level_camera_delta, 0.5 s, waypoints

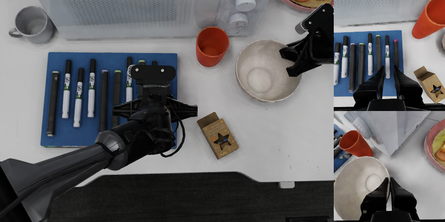R 270 794 323, -52 80 29, 71 23 67, 6. L -23 779 200, -1 90 43, 100 2 -1, 21. Camera 856, 0 97 23, 100 0 0

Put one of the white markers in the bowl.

R491455488502496499494 L497503497499500501499
